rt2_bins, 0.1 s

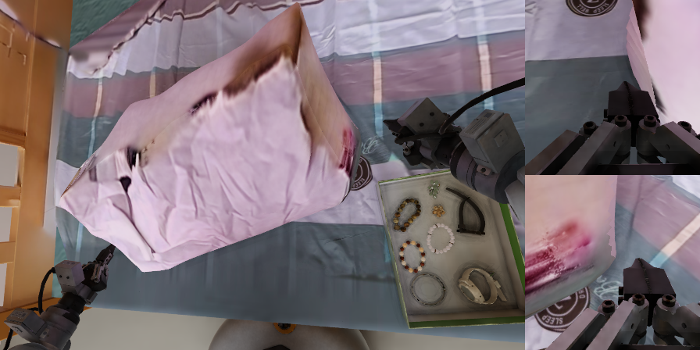R 631 -262 104, 50 54 -68, 72 -69 -2, 0. L 355 377 64, 74 -1 -67, -1 -100 0, 0. Camera 457 -201 703, 12 29 -95, 4 -96 -28

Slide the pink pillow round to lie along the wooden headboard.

0 132 135 118 129 126 136 255 128 128 128 128 128 128 255
